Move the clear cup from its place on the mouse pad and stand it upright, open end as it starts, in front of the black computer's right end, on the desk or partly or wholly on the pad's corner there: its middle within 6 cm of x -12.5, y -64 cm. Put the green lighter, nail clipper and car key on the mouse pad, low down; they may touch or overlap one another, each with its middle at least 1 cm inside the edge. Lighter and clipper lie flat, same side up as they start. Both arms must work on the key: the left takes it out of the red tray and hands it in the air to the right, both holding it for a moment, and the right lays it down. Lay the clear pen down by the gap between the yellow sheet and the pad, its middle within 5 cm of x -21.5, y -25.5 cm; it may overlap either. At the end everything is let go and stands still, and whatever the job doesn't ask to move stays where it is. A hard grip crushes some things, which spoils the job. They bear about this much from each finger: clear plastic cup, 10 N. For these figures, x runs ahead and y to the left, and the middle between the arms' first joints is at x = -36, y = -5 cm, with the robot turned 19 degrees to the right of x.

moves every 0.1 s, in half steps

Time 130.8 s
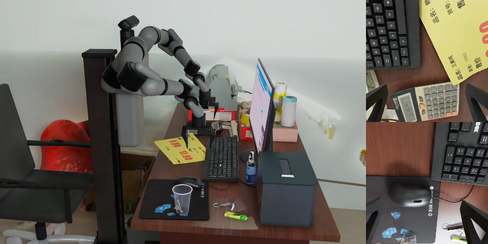C520 R519676645502600500600498493089e461589594 L528676735500600500400500508089e479588794

R510506479500510500460
R516512456502522500460
R531522419504542498460
R534532390502558500470
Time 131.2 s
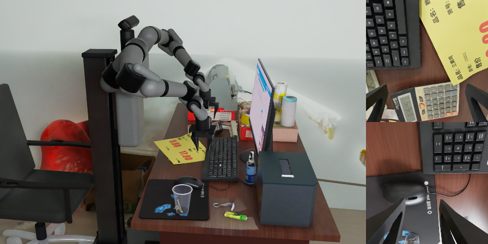C520 R525677637504600502597497475035e461590593 L528676735500600500400500508089e479588794

R541538372502570502487e499510494
R541540376504574502500e508518495
R549536373504574498500
R552534381506568497500
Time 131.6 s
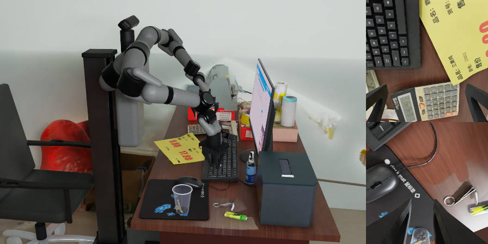C520 R536683611507600503573497431026e462594592 L528676735500600500400500508089e479588794

R538540388506560501500
R535540396504554502500
R529532425504542500500
R521526448504530500500
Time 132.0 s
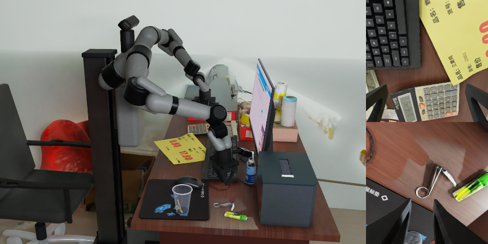C520 R543689592509600503546499411026e466601592 L528676735500600500400500508089e479588794

R506518477504516502500
R499508492502506502500
hold
hold
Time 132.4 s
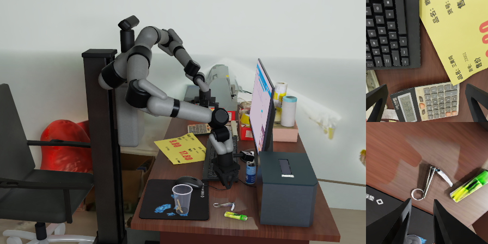C520 R544691590509600504543500409026e467603593 L528676735500600500400500508089e479588794

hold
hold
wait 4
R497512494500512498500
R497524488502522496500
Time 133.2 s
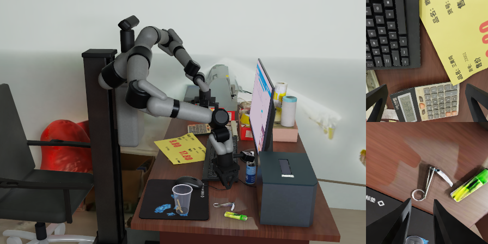C520 R544691590510599504537500407026e467605593 L528676735500600500400500508089e479588794

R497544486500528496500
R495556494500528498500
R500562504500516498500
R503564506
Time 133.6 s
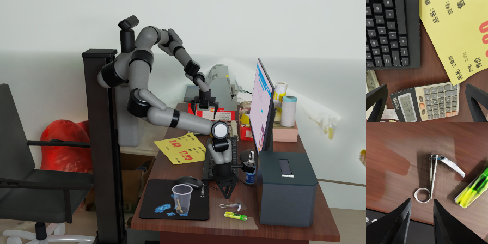C520 R544701589512599503522501403026e468612594 L528676735500600500400500508089e479588794

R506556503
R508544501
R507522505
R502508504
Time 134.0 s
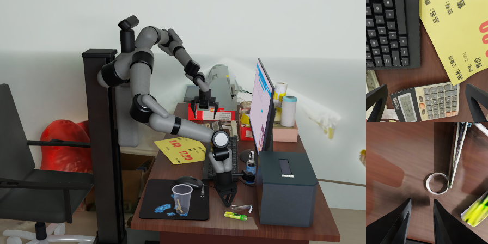C520 R545708589512599503522500402026e469617595 L528676735500600500400500508089e479588794

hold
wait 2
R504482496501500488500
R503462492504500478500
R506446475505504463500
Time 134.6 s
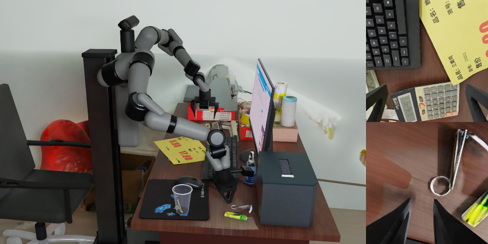C520 R546705590520598506523502403026e466615594 L528676735500600500400500508089e479588794

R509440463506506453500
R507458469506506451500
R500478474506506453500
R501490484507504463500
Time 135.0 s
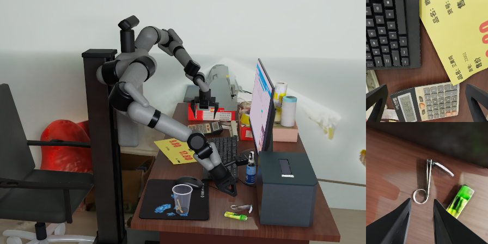C520 R551694585557582511519500402026e454604588 L528676735500600500400500508089e479588794

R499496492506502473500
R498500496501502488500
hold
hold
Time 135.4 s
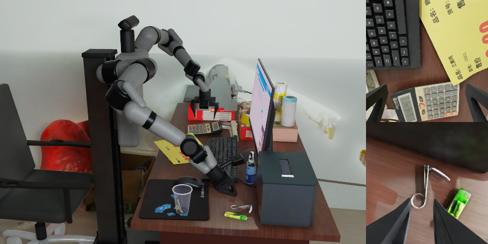C520 R551693584564576511518500402026e452603588 L528676735500600500400500508089e479588794

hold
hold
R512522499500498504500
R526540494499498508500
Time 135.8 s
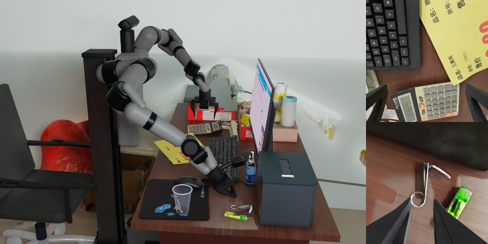C520 R552696583562578511518499402026e453606588 L528676735500600500400500508089e479588794

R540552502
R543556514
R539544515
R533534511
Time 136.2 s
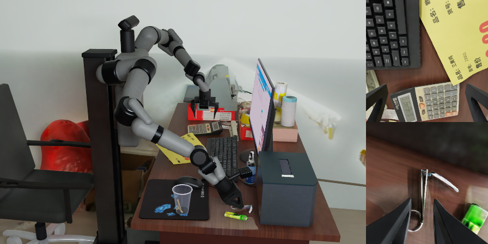C520 R558707585560579511519500402026e458619591 L528676735500600500400500508089e479588794

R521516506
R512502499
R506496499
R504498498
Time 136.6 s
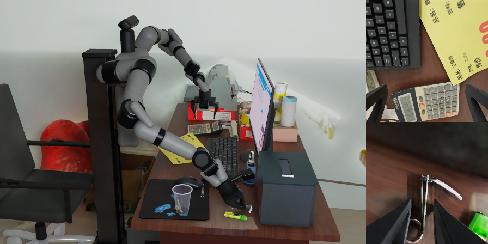C520 R560708585561579512519500402026e459621592 L528676735500600500400500508089e479588794

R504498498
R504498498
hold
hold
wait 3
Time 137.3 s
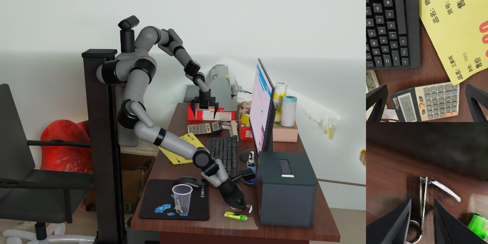C520 R560707585561579512519500402026e460621593 L528676735500600500400500508089e479588794

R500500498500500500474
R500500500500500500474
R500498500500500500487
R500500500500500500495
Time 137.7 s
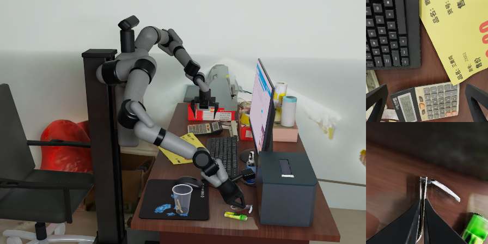C520 R560707585561579512519500402005e459621592 L528676735500600500400500508089e479588794

R500500500500500500495
R500498500500500500495
R491480507
R481462514
R453452532
R426458547
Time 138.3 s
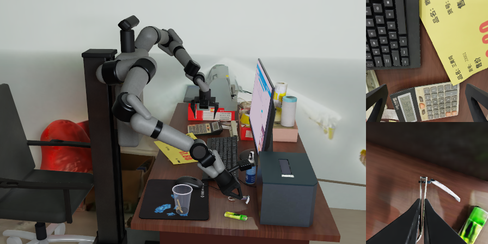C520 R558700588562578512519500402005e456614590 L528676735500600500400500508089e479588794

R399474563
R389484562
R385494557
R384502553
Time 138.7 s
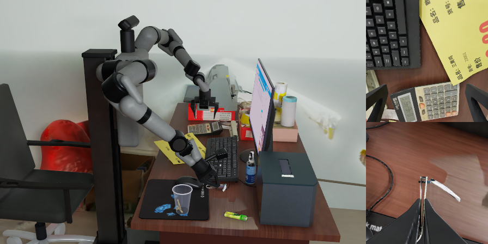C520 R538696603561578513520500402005e449597588 L528676735500600500400500508089e479588794

R390526530
R401542513
R431546494
R455544486
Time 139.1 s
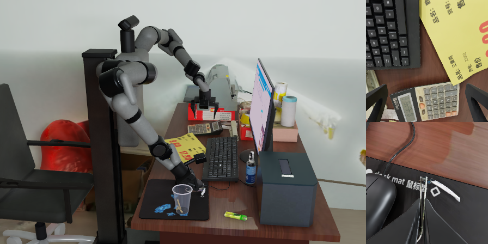C520 R518703608560579513519501402005e447593588 L528676735500600500400500508089e479588794

R483524486
R494508497
hold
hold
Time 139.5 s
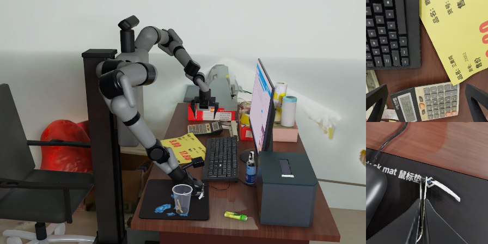C520 R516706606560579511519500402005e447594588 L528676735500600500400500508089e479588794

R500500502502500500521
R500500502502500500521
R500500504502500500518
hold
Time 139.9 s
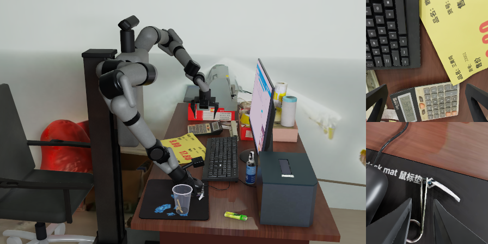C520 R516706606560579512519500402025e447594588 L528676735500600500400500508089e479588794

hold
hold
R512480501501512506513
R522460500501522512513
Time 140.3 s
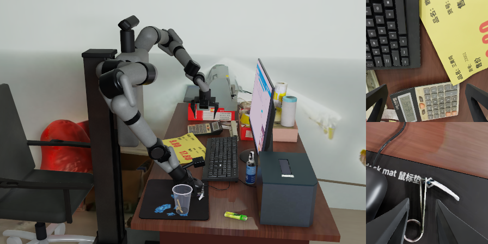C520 R517705606558581510514502401034e447593588 L528676735500600500400500508089e479588794

R554440473500538520508
R573436443498550526500
R590444412496548522500
R583468396500542520500
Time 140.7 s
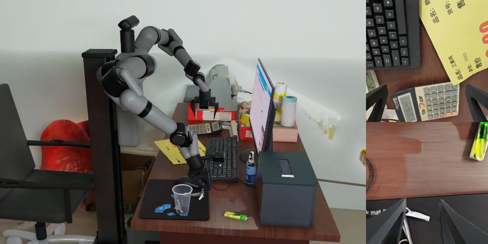C520 R530695593544589494482502402038e451592589 L528676735500600500400500508089e479588794

R577480393499530514500
R594470403499518508500e568518518
R591464421498508496500e558512515
R552486457
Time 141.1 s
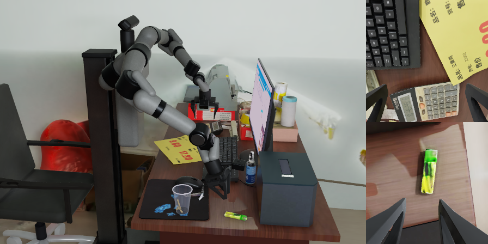C520 R543691575539591487470500405038e460595591 L528676735500600500400500508089e479588794

R521502484
R504506498
R496504498
R494504499
R494504499
R494504499
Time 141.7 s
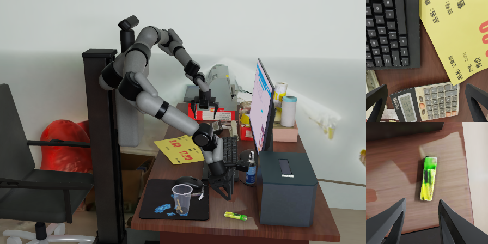C520 R546691574539591489471500404038e462597592 L528676735500600500400500508089e479588794

R496502498
R496502498
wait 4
R507522491502508504500
R514544483503516506500
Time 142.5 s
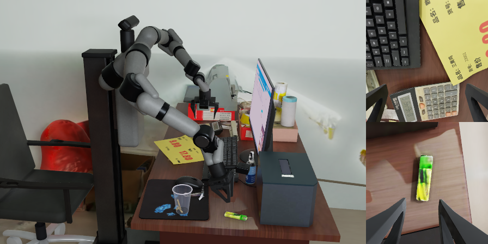C520 R546693571537592487467500405038e464599593 L528676735500600500400500508089e479588794

R523564490502512504500
R524572502
R520564504
R516550505
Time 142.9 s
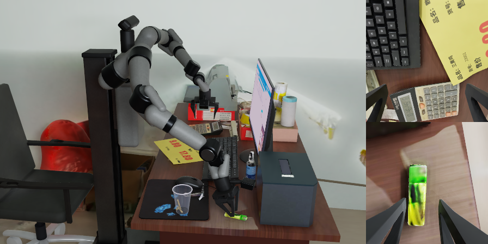C520 R550706569535593486464499407038e471609596 L528676735500600500400500508089e479588794

R513524507e524510516
R507508507e515496509
R510494503
R510496503
